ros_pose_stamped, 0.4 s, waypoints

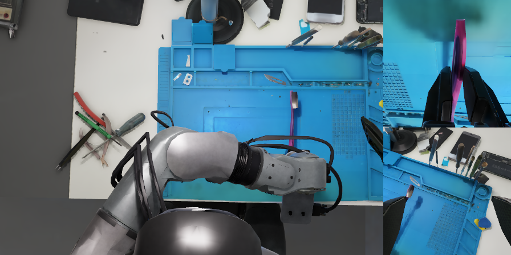R 240 -272 201, 73 34 -60, 40 -92 -4, 82. L 157 -150 51, 7 -5 -100, 2 100 -5, 11. Camera 154 10 865, 8 3 -100, 4 -100 -3
right_pose: {position: {x: 0.2401, y: -0.2719, z: 0.2011}, orientation: {x: -0.877, y: -0.172, z: -0.435, w: 0.107}}
right_gripper: {position: 0.0818}
left_pose: {position: {x: 0.1565, y: -0.1498, z: 0.0505}, orientation: {x: 0.007, y: 0.999, z: -0.027, w: 0.033}}
left_gripper: {position: 0.0113}

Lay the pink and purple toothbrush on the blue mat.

left_pose: {position: {x: 0.1591, y: -0.1510, z: 0.0174}, orientation: {x: 0.007, y: 0.999, z: -0.033, w: 0.039}}
left_gripper: {position: 0.0000}
